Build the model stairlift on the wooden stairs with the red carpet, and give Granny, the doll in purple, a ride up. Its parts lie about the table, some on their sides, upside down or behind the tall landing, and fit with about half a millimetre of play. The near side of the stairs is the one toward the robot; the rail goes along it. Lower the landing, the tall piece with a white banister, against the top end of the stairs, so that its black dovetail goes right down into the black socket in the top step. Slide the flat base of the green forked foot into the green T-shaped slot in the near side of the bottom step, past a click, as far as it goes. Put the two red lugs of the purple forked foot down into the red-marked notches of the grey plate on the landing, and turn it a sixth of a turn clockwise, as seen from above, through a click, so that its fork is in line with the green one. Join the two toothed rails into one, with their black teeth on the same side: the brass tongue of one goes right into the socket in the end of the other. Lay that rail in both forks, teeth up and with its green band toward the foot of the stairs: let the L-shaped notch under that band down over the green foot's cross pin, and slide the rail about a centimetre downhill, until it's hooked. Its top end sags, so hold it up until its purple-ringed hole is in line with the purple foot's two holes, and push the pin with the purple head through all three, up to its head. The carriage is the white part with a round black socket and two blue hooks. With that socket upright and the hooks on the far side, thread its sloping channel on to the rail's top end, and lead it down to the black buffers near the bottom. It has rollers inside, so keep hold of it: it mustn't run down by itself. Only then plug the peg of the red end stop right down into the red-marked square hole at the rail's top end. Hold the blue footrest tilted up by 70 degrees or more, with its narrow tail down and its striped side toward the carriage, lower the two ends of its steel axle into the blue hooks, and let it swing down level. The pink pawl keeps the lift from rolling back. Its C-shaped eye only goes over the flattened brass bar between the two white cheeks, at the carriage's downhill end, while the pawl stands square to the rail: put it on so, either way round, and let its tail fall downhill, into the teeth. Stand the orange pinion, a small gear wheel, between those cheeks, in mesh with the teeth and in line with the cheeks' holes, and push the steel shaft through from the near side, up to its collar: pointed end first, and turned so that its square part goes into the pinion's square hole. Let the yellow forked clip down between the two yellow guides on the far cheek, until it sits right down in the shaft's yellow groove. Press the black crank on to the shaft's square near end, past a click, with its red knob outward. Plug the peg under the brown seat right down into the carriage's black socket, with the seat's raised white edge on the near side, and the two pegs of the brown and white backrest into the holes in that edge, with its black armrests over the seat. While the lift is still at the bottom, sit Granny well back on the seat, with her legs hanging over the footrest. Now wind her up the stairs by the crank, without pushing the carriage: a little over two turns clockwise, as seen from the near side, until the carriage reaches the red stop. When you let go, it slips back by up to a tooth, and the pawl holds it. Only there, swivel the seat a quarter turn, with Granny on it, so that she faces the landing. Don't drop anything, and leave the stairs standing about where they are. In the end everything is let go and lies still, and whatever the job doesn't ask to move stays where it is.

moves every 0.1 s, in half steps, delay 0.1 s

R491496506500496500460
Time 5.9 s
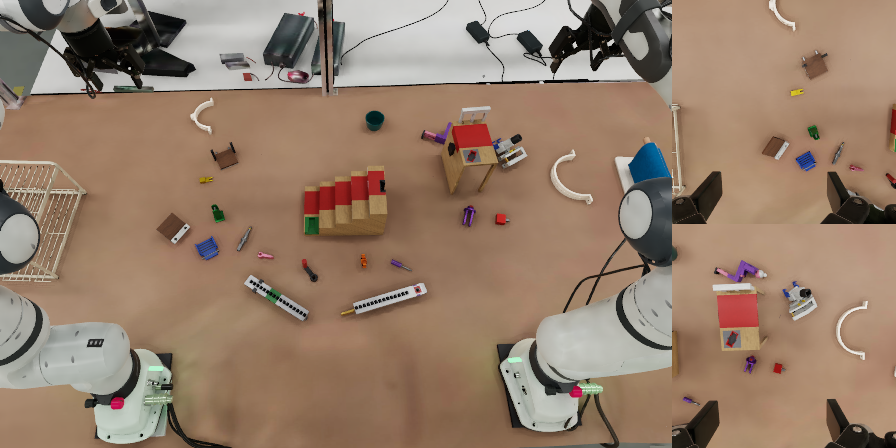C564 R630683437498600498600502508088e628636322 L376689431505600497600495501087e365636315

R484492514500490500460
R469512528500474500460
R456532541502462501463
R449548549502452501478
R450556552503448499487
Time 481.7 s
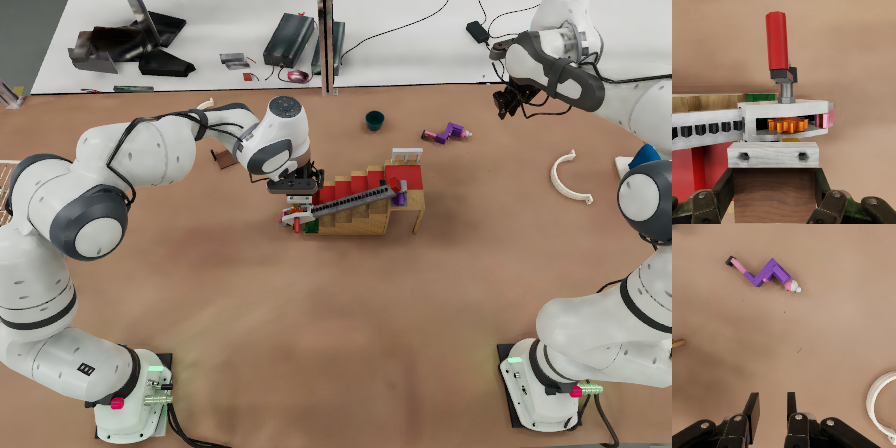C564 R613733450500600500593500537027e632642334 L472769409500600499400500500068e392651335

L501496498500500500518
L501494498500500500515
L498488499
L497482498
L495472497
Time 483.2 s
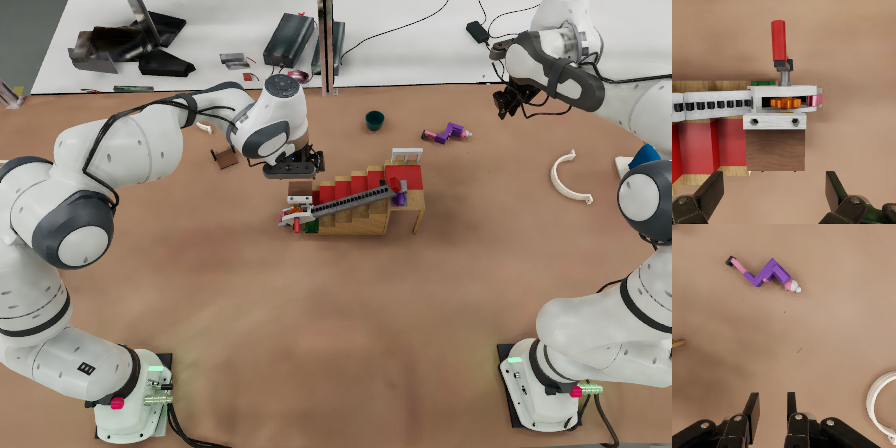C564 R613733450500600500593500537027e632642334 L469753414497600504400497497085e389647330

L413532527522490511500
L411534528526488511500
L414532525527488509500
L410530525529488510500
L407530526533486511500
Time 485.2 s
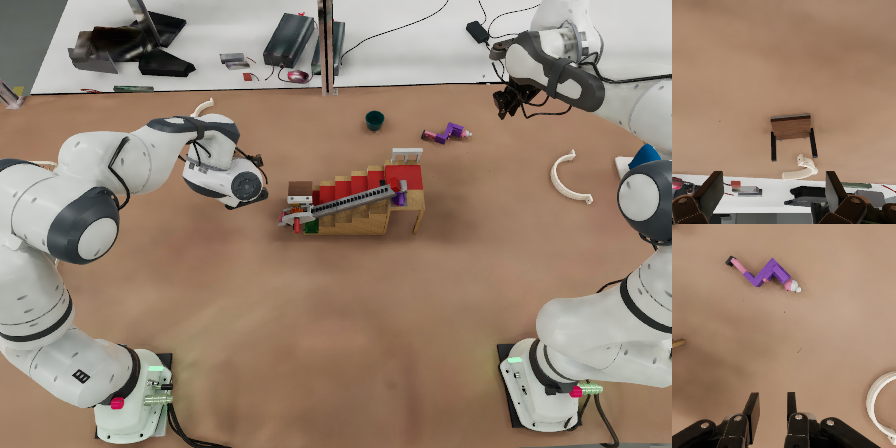C564 R613733450500600500593500537027e632642334 L418775441469567567408496461085e389647331

L429544532526492507500
L434544532524492507500
L442542530520494505500
L452538529516496505500
L460532527513496506500
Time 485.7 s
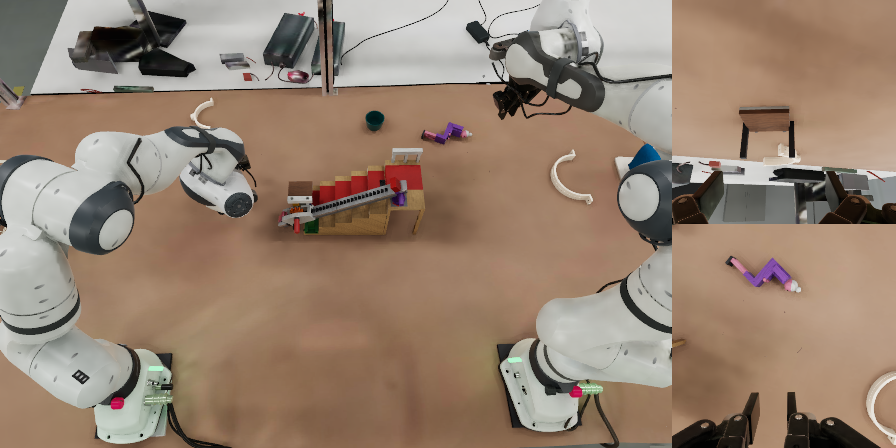C564 R613733450500600500593500537027e632642334 L407782446464556575410500457085e391652336

L468530525509498505500
L477528523505498503500
L481526519
L482524517
L482524517
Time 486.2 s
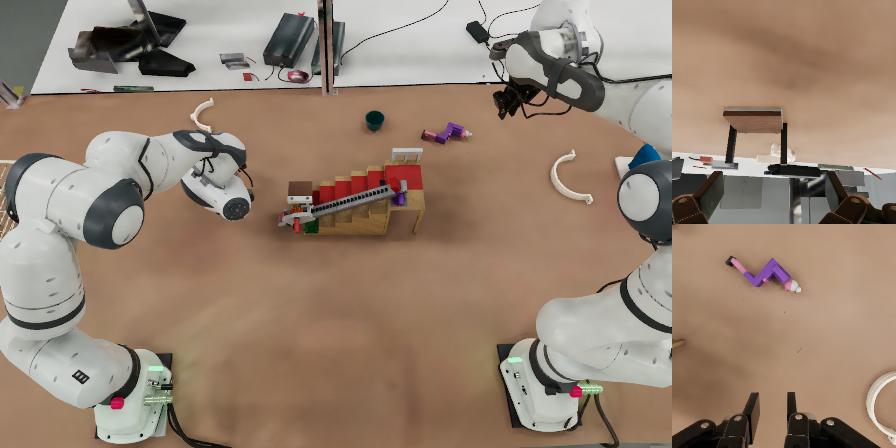C564 R613733450500600500593500537027e632642334 L404785450463552577410502456085e392655340

L481526516502500504500
L479528515
L481526512
L483522508
L484516507
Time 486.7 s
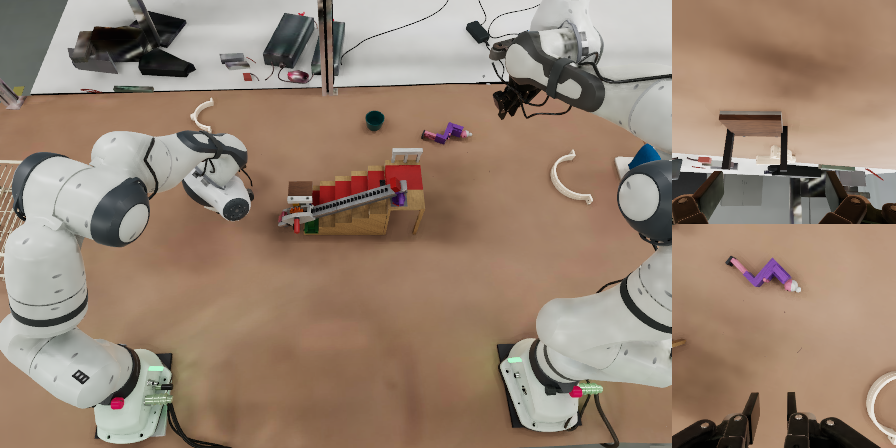C564 R613733450500600500593500537027e632642334 L403787452463551577410502456085e393657341

L485512505
L484512504
L486512503
L490510501
L497506501
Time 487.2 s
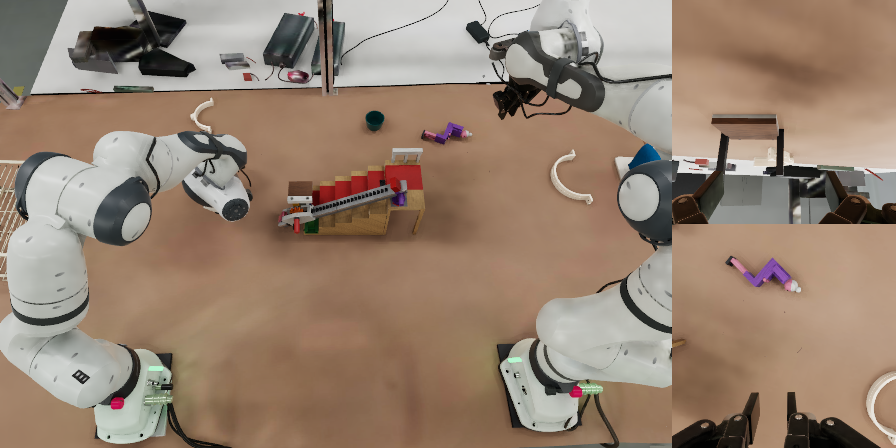C564 R613733450500600500593500537027e632642334 L401789452462551577410501456085e393658342

hold
hold
hold
hold
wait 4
L501498498500500500460
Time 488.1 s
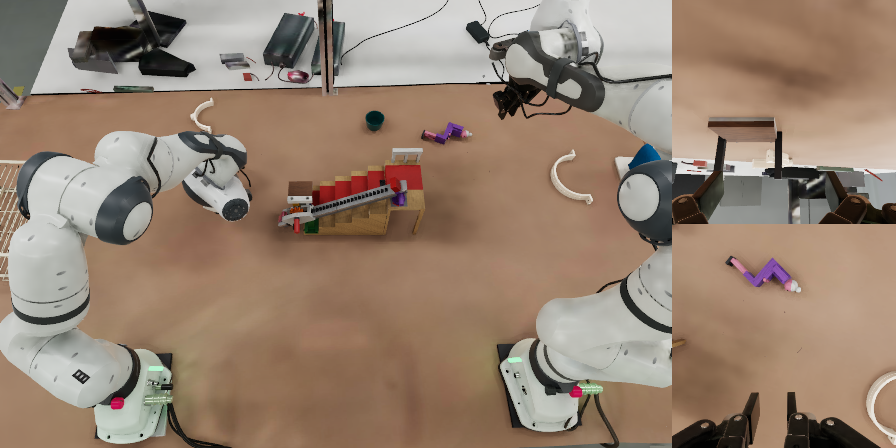C564 R613733450500600500593500537027e632642334 L401789453462551577410501456085e393659343

L501498498500500500460
L499498497500500500460
L498498499500500500460
L498498499500500500475
L498498499500500500485
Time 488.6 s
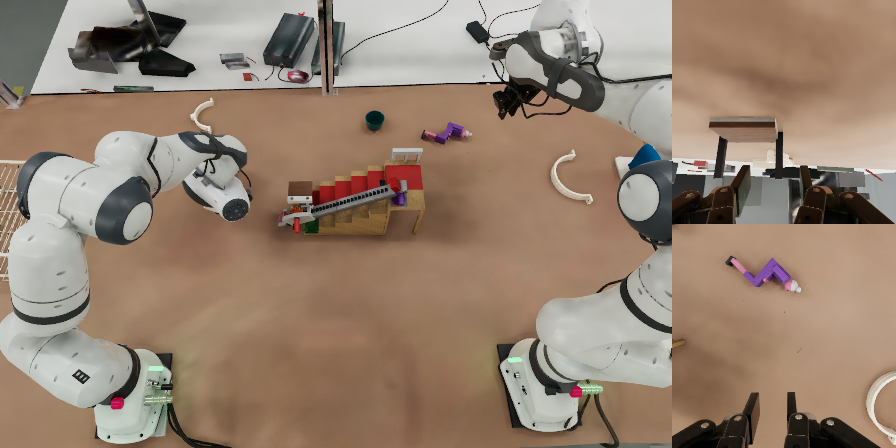C564 R613733450500600500593500537027e632642334 L401789453462551577410501456035e393659343

L498498499500500500495
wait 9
L493506512
L485514524
L480522537
L479530543
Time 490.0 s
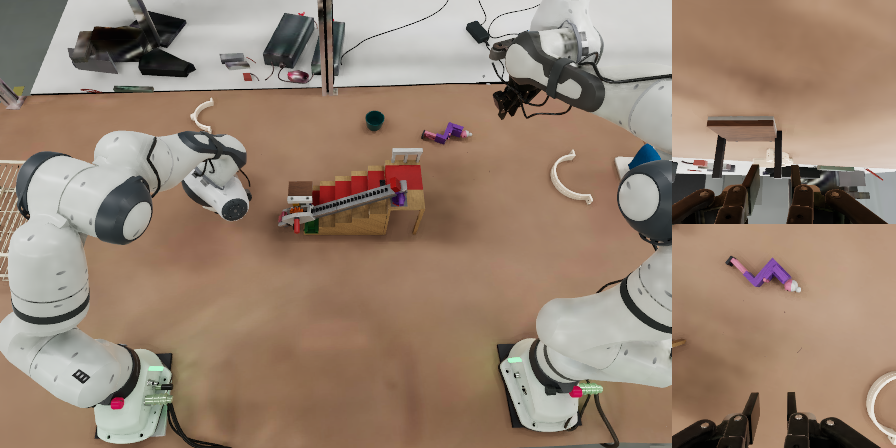C564 R613733450500600500593500537027e632642334 L399789454462550578410501456030e393659343

L484536542500500500500
L491540539
L497540536
L501538533
L501534529
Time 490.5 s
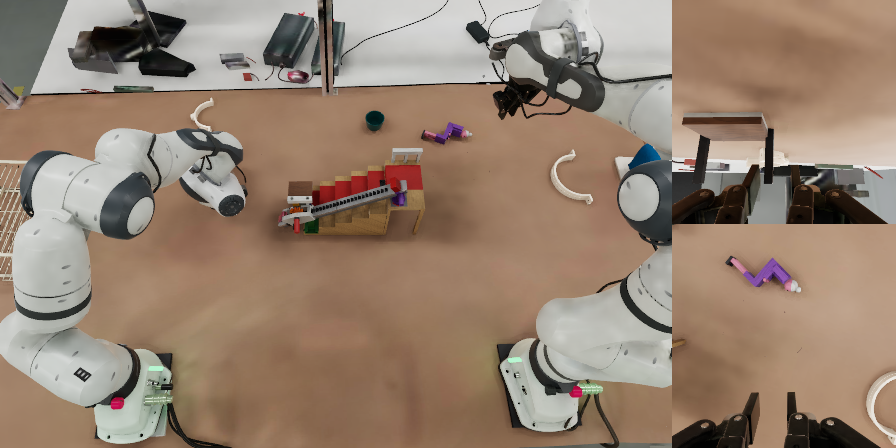C564 R613733450500600500593500537027e632642334 L396791458461549578411500455030e392662346

L500532528
L500532528
L500530523
L501530522
L502528520
